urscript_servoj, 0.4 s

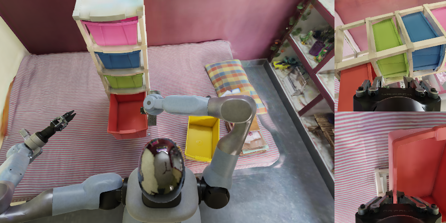R joints -99 -79 89 106 16 6 -48, 451 93 368, 39 20 -90, -8 98 19, 8. L joints 28 29 41 -93 -142 37 70, 397 474 454, 76 -65 0, -17 -20 97, 43. Camera -111 -1 1313, 52 -3 -86, -1 -100 2
servoj([-1.7362, -1.3732, 1.5606, 1.8435, 0.2781, 0.1126, -0.8331]) # right
rq_move(234) # right
servoj([0.4913, 0.4975, 0.7179, -1.6200, -2.4858, 0.6378, 1.2153]) # left
rq_move(149) # left

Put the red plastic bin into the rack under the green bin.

servoj([-1.8963, -1.4383, 1.5366, 1.5290, 0.1850, 0.2911, -0.8389]) # right
rq_move(255) # right
rq_move(148) # left
